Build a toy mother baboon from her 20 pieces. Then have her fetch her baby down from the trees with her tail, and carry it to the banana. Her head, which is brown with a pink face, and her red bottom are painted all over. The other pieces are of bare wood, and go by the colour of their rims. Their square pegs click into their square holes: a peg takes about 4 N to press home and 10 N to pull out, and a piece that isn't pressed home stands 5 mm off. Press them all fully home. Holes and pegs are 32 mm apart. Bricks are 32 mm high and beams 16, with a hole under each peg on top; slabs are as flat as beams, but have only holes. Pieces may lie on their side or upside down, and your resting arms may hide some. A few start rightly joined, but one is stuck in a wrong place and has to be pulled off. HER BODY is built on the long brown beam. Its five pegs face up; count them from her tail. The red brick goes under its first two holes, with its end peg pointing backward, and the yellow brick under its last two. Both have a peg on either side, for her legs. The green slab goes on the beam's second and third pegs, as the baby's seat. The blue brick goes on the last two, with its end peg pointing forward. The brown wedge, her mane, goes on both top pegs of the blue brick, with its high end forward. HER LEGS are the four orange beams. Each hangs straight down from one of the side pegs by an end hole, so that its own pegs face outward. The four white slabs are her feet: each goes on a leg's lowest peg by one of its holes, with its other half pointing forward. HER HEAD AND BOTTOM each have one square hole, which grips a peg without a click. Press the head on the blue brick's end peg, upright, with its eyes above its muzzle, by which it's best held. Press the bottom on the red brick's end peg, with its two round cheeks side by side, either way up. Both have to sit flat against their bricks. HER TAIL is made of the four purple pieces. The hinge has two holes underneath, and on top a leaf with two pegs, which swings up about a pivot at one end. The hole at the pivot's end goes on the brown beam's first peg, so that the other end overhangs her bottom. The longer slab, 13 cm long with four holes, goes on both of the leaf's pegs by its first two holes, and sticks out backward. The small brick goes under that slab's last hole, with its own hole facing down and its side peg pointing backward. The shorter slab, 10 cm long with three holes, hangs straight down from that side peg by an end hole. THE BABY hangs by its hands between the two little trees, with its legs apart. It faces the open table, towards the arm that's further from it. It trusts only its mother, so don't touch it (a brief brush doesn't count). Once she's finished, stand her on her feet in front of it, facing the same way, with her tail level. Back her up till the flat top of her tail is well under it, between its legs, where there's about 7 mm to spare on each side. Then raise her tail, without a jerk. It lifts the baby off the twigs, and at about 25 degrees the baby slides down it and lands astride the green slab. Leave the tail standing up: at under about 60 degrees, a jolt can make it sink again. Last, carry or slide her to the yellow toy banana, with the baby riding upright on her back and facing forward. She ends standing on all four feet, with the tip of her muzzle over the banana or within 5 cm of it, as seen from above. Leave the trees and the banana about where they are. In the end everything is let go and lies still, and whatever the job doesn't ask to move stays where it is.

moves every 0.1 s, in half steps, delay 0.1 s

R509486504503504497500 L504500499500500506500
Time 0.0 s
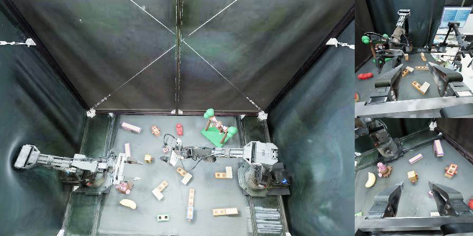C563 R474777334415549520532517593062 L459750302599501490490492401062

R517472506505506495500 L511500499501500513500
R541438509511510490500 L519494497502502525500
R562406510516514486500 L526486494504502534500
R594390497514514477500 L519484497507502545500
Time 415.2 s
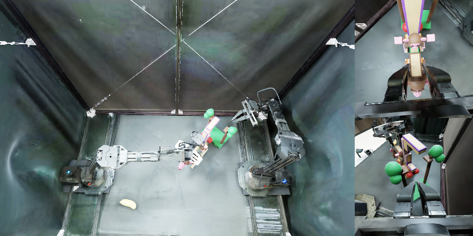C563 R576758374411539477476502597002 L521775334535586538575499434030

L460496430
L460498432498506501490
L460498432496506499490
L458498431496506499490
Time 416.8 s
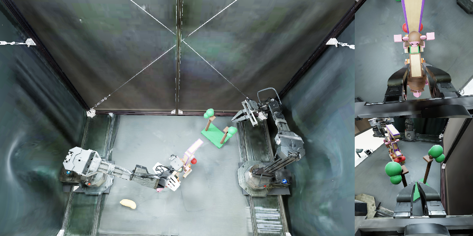C563 R576758374411539477476502597002 L493774303538586534569499427030

L452500461498508501490
L452498461498508501490
L451498465498508499490
L451498465498510499490
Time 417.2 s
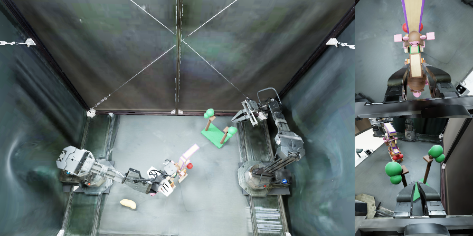C563 R576758374411539477476502597002 L487774298539586533566499425030

L453498467498510499490
L452500469498510499490
L452498471500512500490
L451500473500512500490
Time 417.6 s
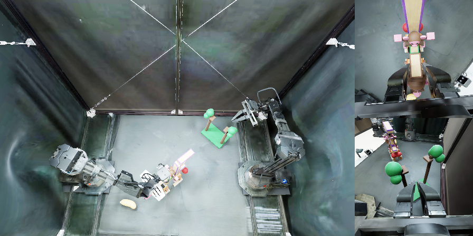C563 R576758374411539477476502597002 L478774293541586530561498421030

L451500473498512499490
L453498475498512499490
L452498477500512500490
L456498478500512500490
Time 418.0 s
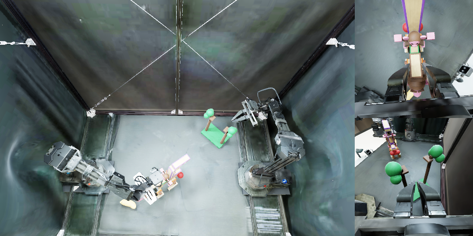C563 R576758374411539477476502597002 L470775289543586527555498417030

L459498481498510499490
L466498487498508499490
L472498489500508500490
L476502490501506498490
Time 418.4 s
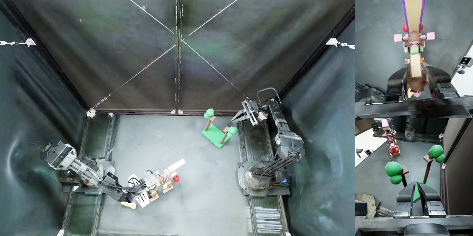C563 R576758374411539477476502597002 L466775287544586525552498414030

L478502490501504496490
L486502492
L491502496
L497502497
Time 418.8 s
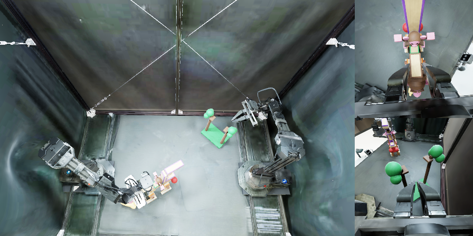C563 R576758374411539477476502597002 L463774286546586524550498414030

L497504497
L497502497
L496502499
L496502499
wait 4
L501502498500500500517
L501502498500500500517
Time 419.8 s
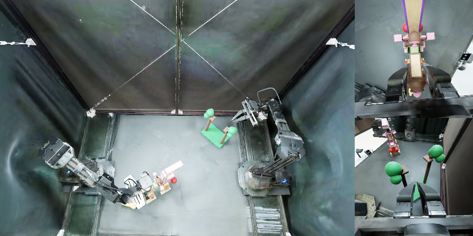C563 R576758374411539477476502597002 L463774286546585524550498413038

L500502500500500500514
hold
hold
hold
